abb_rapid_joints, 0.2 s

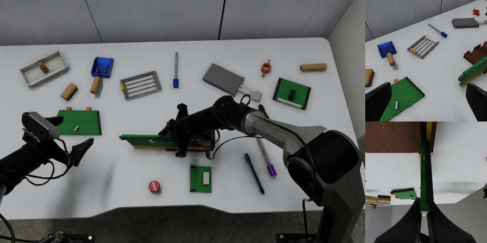R joints 33 116 -68 68 38 70, 297 57 90, 2 71 -71, -100 3 0, 6. L joints 32 74 -25 99 -50 -51, 286 282 160, 68 -50 -53, -59 -81 0, 99. Camera 9 2 853, 40 0 -92, -1 -100 -1
T_ROB_R: MoveAbsJ [32.9,116.1,-68.5,68.2,38.0,69.6], vmax, fine, tool0;
T_ROB_R: g_MoveTo 6.0;
T_ROB_L: MoveAbsJ [32.2,74.3,-25.3,98.8,-49.9,-51.3], vmax, fine, tool0;
T_ROB_L: g_MoveTo 99.4;

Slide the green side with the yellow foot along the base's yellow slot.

T_ROB_R: MoveAbsJ [31.9,115.6,-67.4,68.7,38.5,68.6], vmax, fine, tool0;
T_ROB_R: g_MoveTo 0.0;
T_ROB_L: g_MoveTo 99.7;
